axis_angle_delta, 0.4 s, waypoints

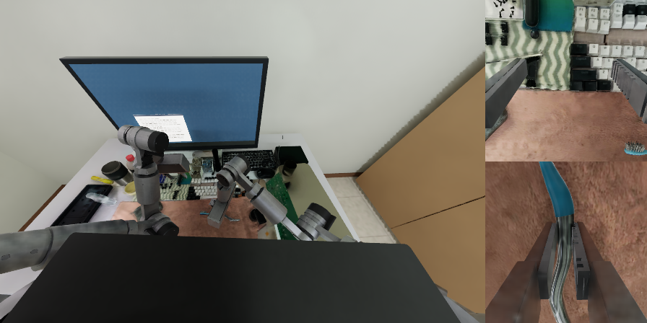R 367 89 43, 3 13 -99, 96 -30 -1, 10. L 492 296 149, 25 3 -97, 10 -100 0, 59. Base. Head 0 50. Camera 145 -3 666, 66 1 -75, 3 -100 1

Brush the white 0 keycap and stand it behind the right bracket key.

right position: -0.1 0.2 3.0; rotation: 0.38 0.34 -0.86 9.9; gripper: 0.0
left position: 0.0 0.0 0.1; rotation: 0.60 -0.15 0.79 0.7; gripper: 5.8
base: -0.1 0.0 0.0
